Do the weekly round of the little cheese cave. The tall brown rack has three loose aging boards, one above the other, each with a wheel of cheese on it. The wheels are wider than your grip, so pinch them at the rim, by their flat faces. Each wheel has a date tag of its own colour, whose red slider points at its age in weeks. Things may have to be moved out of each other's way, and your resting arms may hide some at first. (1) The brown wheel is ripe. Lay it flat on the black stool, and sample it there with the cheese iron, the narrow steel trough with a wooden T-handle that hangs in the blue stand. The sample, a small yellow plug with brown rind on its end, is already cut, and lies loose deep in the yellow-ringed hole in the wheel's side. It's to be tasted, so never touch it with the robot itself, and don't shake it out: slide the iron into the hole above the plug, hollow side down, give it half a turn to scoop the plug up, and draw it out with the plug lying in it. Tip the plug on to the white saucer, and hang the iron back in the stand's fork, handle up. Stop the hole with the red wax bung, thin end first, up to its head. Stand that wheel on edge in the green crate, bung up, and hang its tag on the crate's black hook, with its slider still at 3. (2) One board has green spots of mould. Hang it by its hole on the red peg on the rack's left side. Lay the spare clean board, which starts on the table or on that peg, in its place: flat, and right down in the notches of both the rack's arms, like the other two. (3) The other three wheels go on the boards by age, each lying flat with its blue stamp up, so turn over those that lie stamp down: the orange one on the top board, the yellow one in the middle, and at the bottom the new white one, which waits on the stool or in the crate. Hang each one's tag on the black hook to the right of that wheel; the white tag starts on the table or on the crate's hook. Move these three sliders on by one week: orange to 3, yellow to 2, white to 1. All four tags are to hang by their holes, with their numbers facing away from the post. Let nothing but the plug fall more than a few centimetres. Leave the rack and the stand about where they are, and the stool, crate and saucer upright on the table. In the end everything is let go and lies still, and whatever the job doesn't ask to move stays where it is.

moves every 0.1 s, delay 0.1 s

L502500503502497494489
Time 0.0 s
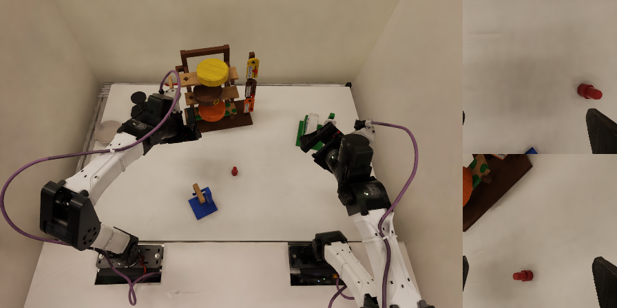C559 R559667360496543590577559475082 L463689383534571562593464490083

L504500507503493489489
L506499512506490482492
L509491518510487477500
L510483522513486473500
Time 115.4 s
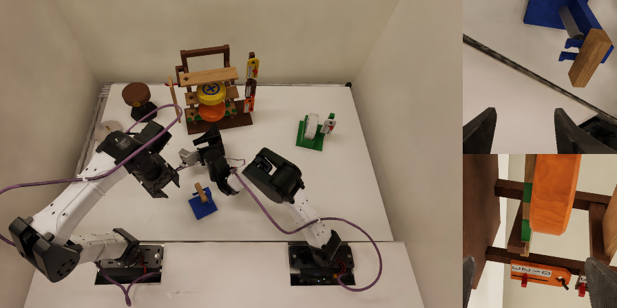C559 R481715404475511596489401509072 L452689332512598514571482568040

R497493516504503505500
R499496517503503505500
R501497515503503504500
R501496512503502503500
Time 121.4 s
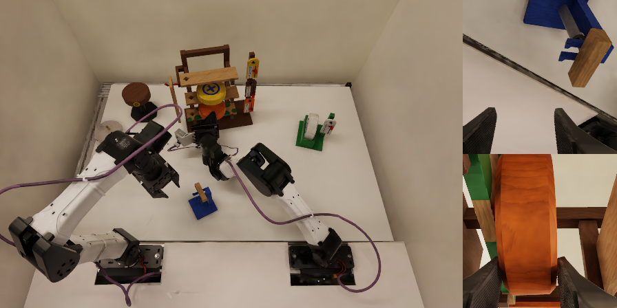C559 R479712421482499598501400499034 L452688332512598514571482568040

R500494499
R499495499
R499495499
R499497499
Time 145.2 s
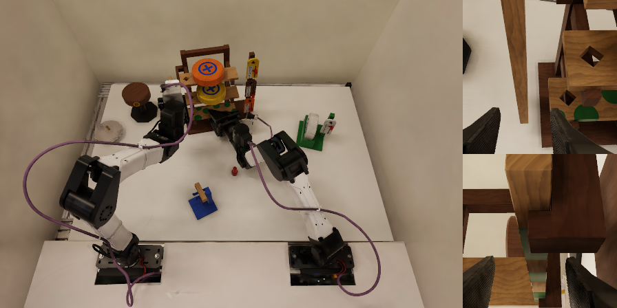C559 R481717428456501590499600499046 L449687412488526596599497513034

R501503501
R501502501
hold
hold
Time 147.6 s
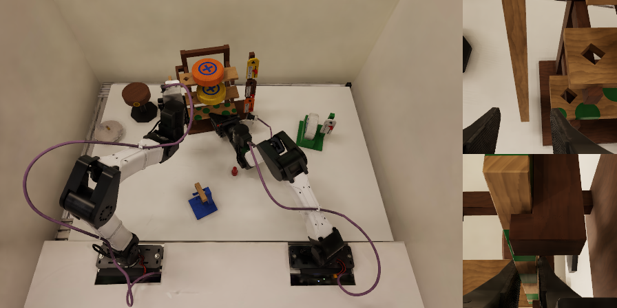C559 R481718428457501590500600498010 L449687412488526596599497514034

R500487499
R500490499
R500495499
hold
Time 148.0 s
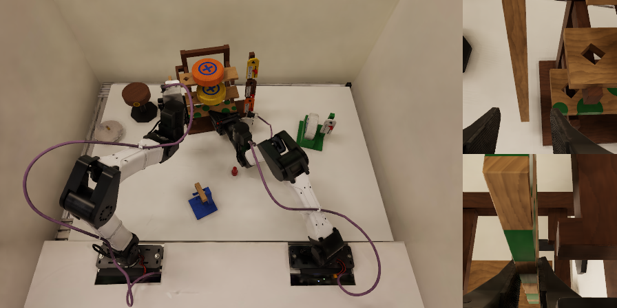C559 R481715429457499590499600500010 L449687412488526596599497513034

R500503499
R500504498
R500504498
R500503499
hold
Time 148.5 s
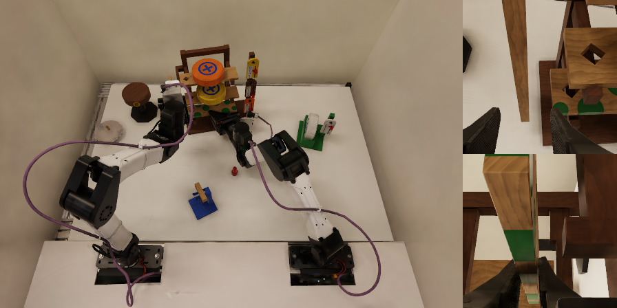C559 R481715429457500590499600500010 L449687412488526596599497514034

hold
hold
hold
R500502500
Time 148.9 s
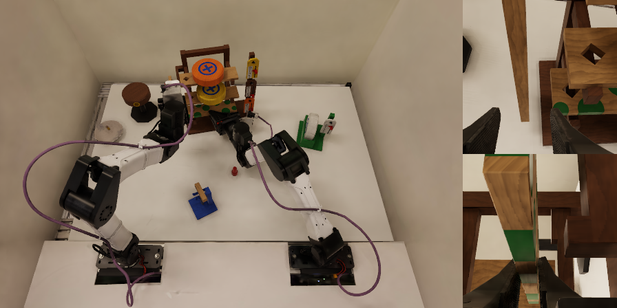C559 R481714429457499590498600500010 L449687412488526596599497514034

R500503500
R500503500
R500503500
R500503500 L497501509500498500500
R500503500 L494503515
R500503500 L494503517500497500500
R500503500 L496503521
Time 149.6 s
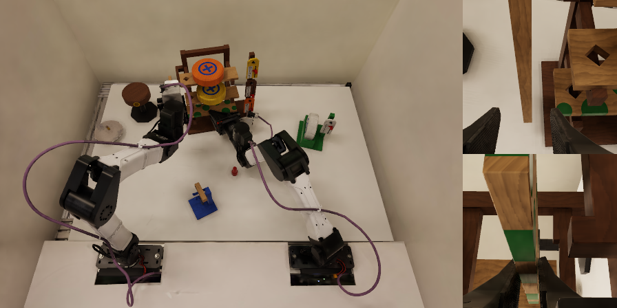C559 R481714429457499590498600501010 L448688412486527595599497515034

R500503500 L500501521501498499500
R500503500 L501498521
R500503500 L500498519501498499500
R500503500 L500498518
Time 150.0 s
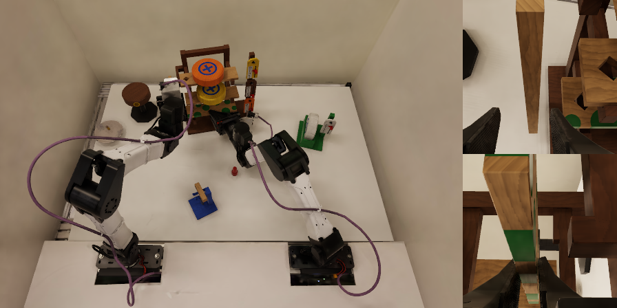C559 R481714429457499590498600501010 L446690416484528595598498517034

R500503500 L501499518
R500503500 L501500517
R500503500 L500502517500499500500
R500503500 L501501514
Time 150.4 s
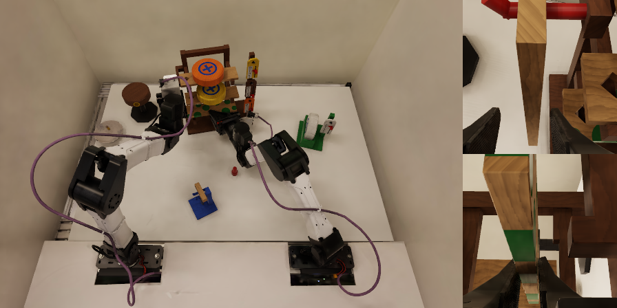C559 R481714429457499590498600501010 L446690419483527595598498519034

R500502500 L503500511
R500503500 L503499509
R499502500 L503498509
L503499508
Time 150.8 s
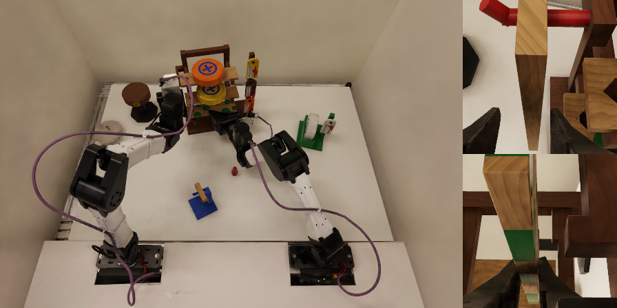C559 R481714429457499590498600500010 L445690420482527595598498519034

L503499508
L503500507
L501501504
L501500502
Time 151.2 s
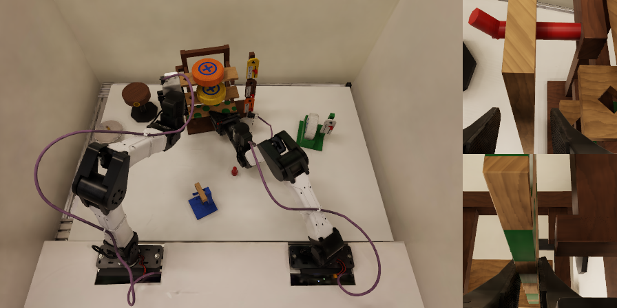C559 R481715428457499590498600500010 L446690422482527595598498519034

hold
hold
L500499500501500499466
L500500500501500500466
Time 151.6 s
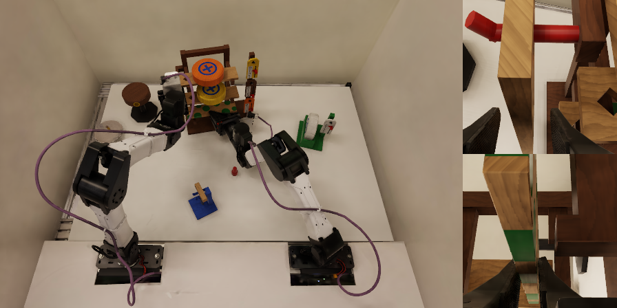C559 R481715428457499590498600500010 L446690422482527595598498519028

L500500500501500500479
L500500500500500500491
L500500500501500499491
L500500500501500499491
L499499500
L497498500
L496497499501499500491
L495497499
L495497499
L495497499
L495497499
L495497499
L495497499
L496497499
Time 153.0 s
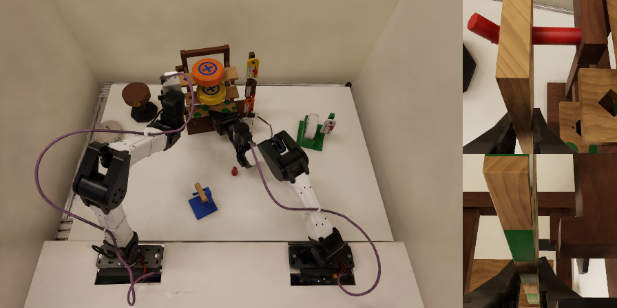C559 R481715429457499590498600500010 L446690423482527595598497519010

L497498498
L498499498
L499499498
L499499498
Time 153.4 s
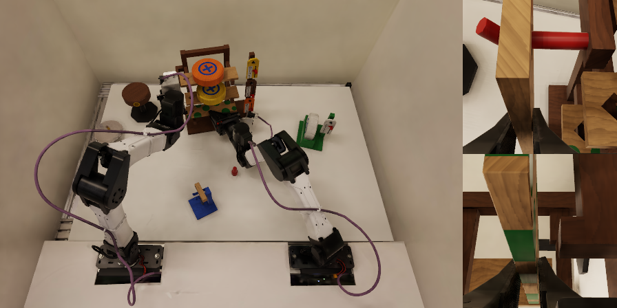C559 R481715429457499590498600500010 L445689423482526595598497520010

L499499498
L499499498
hold
hold
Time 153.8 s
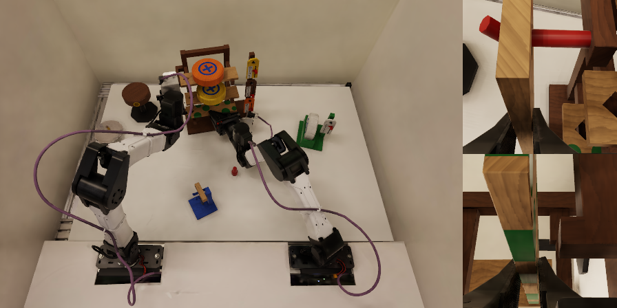C559 R481715429457499590498600500010 L445689422482526595598497520010

hold
R502495494 L497498499499500504491
R503490488500499499491 L493498498498501509491
R506489477498498498491 L490497498497501512491
R509485467497497497491 L489496497497501513491
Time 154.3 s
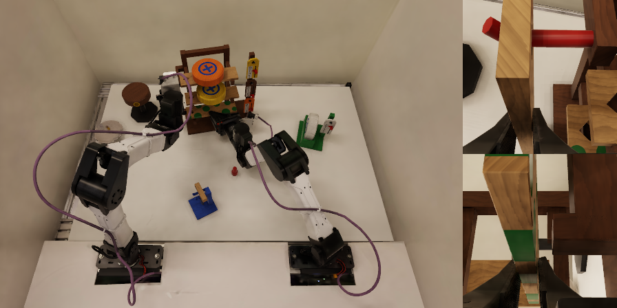C559 R482717427457502590500600498010 L444689422481526595598502519010

R510477459497497498491 L489495497497501513491
R508477453497496498491 L489495497497501512491
R503481460498495498491 L491497498498501509491
R507481462498496498491 L492497498498501509491
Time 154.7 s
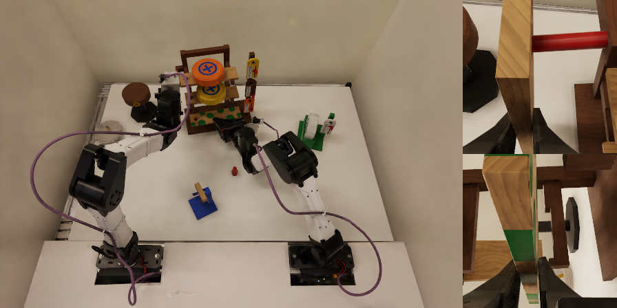C559 R485713416455508589503600493010 L440687422479526594598513518010

R514479464498496498491 L494497498498501509491
R515482468498497498491 L497497499498502508491
R519473473499497499491 L496496499499501507491
R522468479 L495495498499501506491
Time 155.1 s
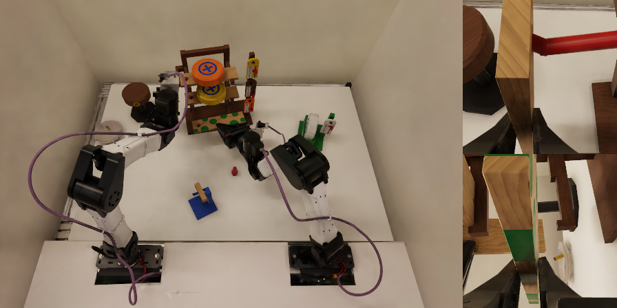C559 R489709408454510588504600491010 L438687421478526594597519517010

R529471479 L495495498500501506491
R532469483499499499491 L493494498501499503491
R533468486499501499491 L493494498502499499491
R531471486 L493493498503498497491
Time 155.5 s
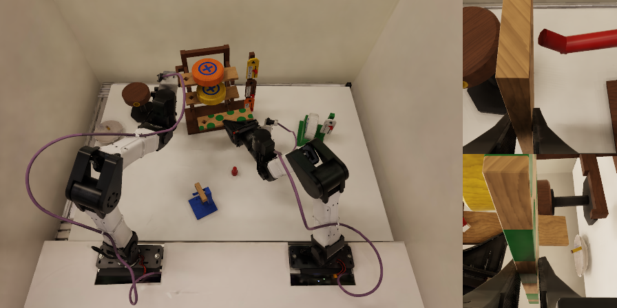C559 R496697404455508589503600493010 L435686421477526594596523517010

R528472488498503498491 L496493490504498491491
R528474491497505497491 L501493482504498487491
R523481493496505497491 L505494481504499485491
R521490495495506497491 L509494473504500481491
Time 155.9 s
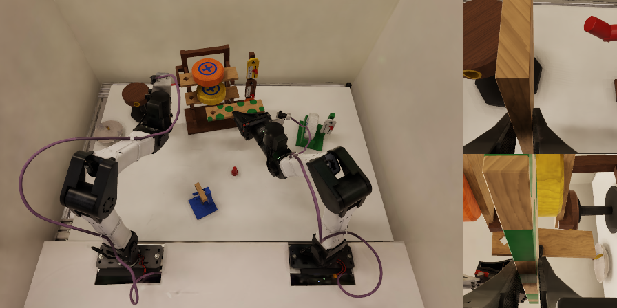C559 R505682403458505591501600495010 L432685416475526593596516522010

R519497497495506497491 L513497467504501478491
R515502498495505497491 L515503467502502480491
R511504498496504497491 L519502465502503478491
R508502498497502498491 L523503465502504477491
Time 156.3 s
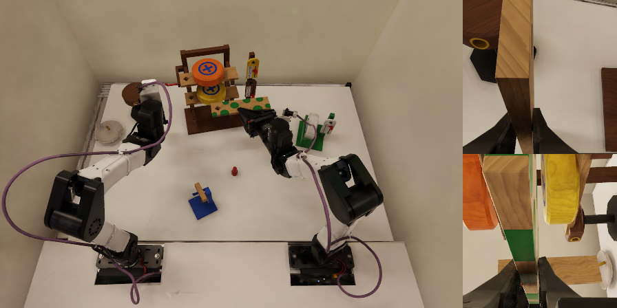C559 R508680403462508592503600492010 L430682406476526593597501525010

R506501497 L523507469500504479491
R505500497 L526508472500505477491
R505497497 L528510475501505475491
R504496497 L533517478500505472491
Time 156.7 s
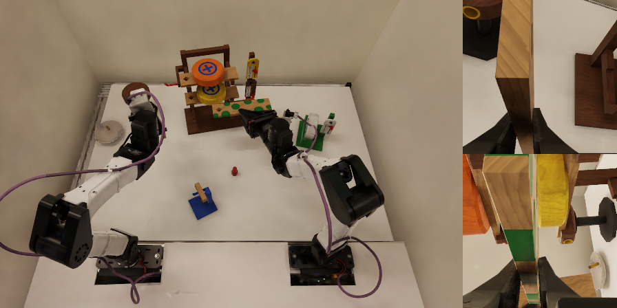C559 R509682403463511592504599490010 L432681396481527594595481524010

R504496497 L537520482500505470491
R503500498 L541518493501505469491
R502504498 L543520499502504469491
R501507499 L545519506503504468491
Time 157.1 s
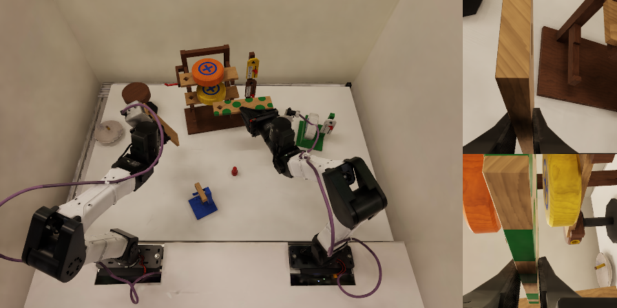C559 R510679402463509593503600492010 L438686390490531594588459523010

R501507499 L547517511504504467491
R500506499 L548517515505504466491
R500504499 L549516515505504466491
R500502500 L550513515506504466491
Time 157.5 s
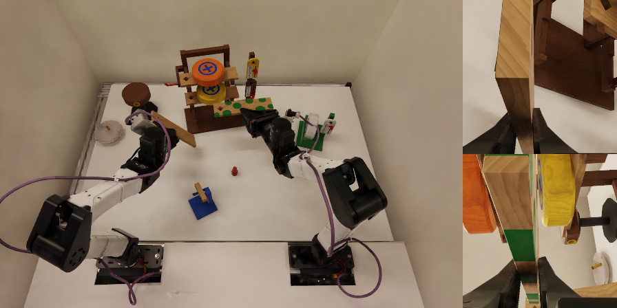C559 R510680402464510593504599490010 L447694391498533594574437524010

L550511515507504465491
L549509515508504465491
L548509514508504465491
L549507514508504465491
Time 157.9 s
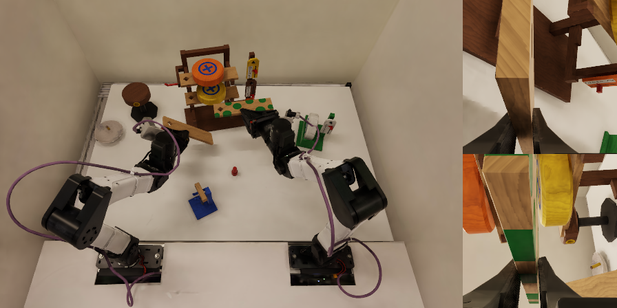C559 R510680402464511593504599490010 L458702394507531595551417523010

L549505513508504465491
L549504512508504464491
L547503512508504465491
L538496509508503472491
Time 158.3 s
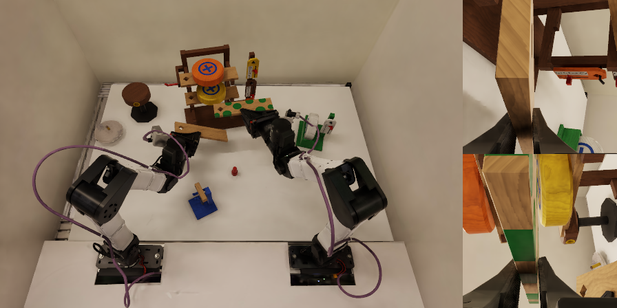C559 R510680402464511593504599490010 L467709397513527595530407522010

L533491513509503475491
L530484517510502477491
L529485520510502479491
L526489516508502483491
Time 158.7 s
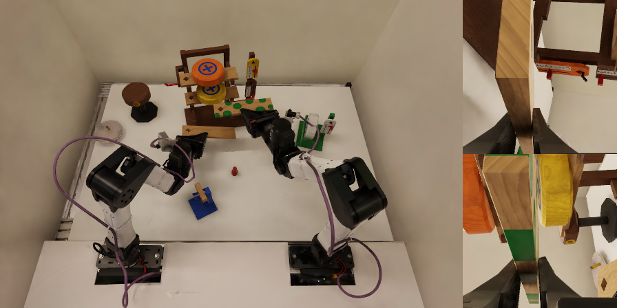C559 R510680402464511593504599490010 L473712399517522596512403520010

L521489514507502488491
L517488512506502491491
L515488513506502493491
L515491513505502494491
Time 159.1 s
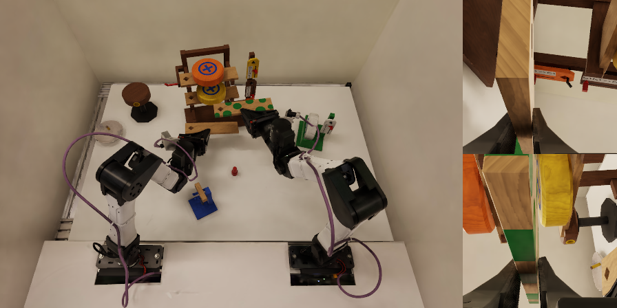C559 R510680402464511593504599490010 L475711402517518597504402517010

L513495513504502495491
L511497514503501495491
L510496511503501496491
L510496509503502496491
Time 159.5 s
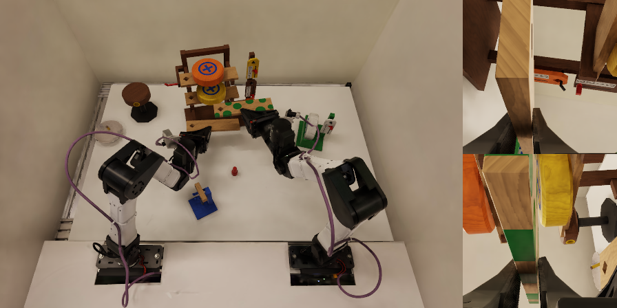C559 R510680402464511593504599490010 L476711405517516597502401516010

L510497507503502496491
L510497506503502497491
L510497506503502497491
L511496506503502496491
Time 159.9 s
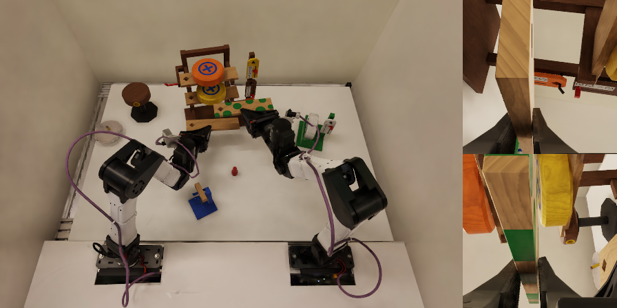C559 R510680402464511593504599490010 L476711405517516597501401516010

L510496505503502497491
L508497502502502497491
L506497499
L505497499
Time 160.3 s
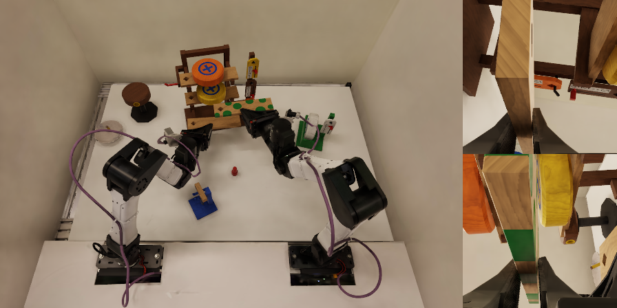C559 R510680402464511593504599490010 L477710407517514598499401514010

L504499498
L503500499
L502501499
hold
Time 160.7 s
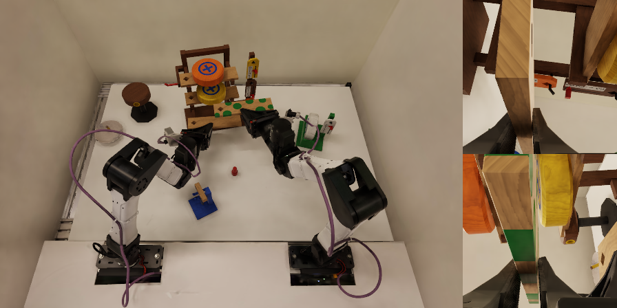C559 R510680402464511593504599490010 L477709407518513598498401513010

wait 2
L499502508500499500491
L497503516501498500491
L494504527502496500491
L492506532502495500491
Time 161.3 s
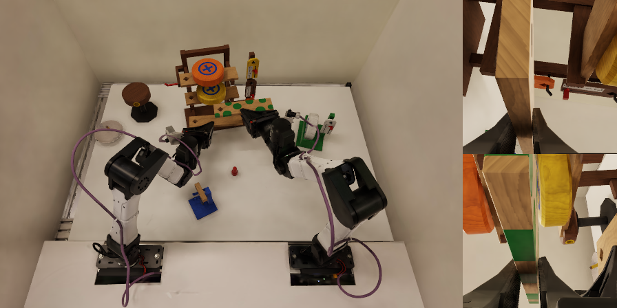C559 R510681402464511593504599490010 L479709409518511598497401512010

L486506535502494499491
L485504534502494499491
L487503524501495500491
L489508518500496500491
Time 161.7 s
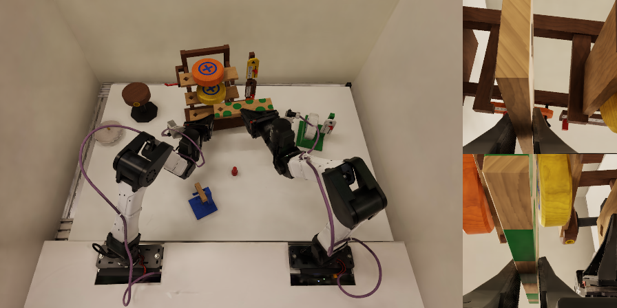C559 R510681402464511593504599490010 L478711419514509599495401509010

L491512514499497501491
L491514511498497501491
L489514510498497502491
L489511509498497501491
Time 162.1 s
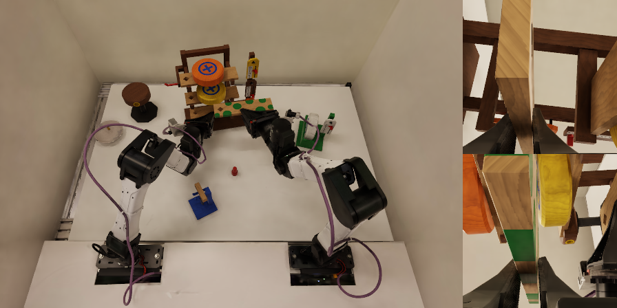C559 R510681402464511593504599490010 L478713423513509599495401509010

L490510510499497501491
L491509508499498501491
L491510505498498502491
L491510504498498502491
